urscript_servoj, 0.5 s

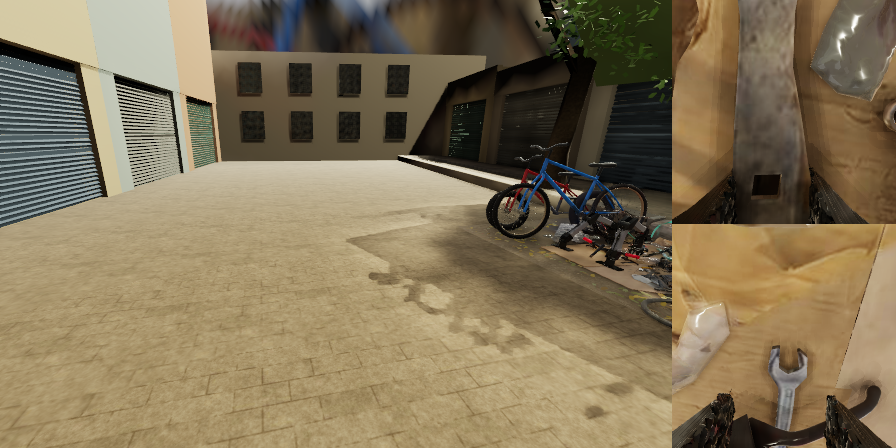R joints 3 100 70 -63 0 6, 294 -215 55, -5 -1 -100, -7 -100 1, 46. L joints -11 137 112 -49 -5 -10, 523 142 16, 29 3 -96, -1 -100 -4, 32. Camera -2946 -2132 1131, 22 93 -28, 97 -23 0
servoj([0.0461, 1.7412, 1.2186, -1.0954, 0.0026, 0.1119]) # right
rq_move(132) # right
servoj([-0.1951, 2.3851, 1.9626, -0.8543, -0.0915, -0.1717]) # left
rq_move(169) # left

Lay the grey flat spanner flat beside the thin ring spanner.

rq_move(131) # right
servoj([-0.1927, 2.3452, 2.0036, -0.9537, -0.0516, -0.1668]) # left
rq_move(126) # left
